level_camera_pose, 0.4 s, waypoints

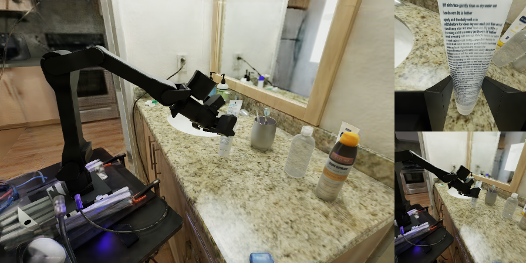R 105 295 572, 76 60 25, 50 -28 -82, 36. Camera 392, 1 46 89, 100 -2 0
R526574393576560525550472418036

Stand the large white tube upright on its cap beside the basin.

R530574387587535535539494408000
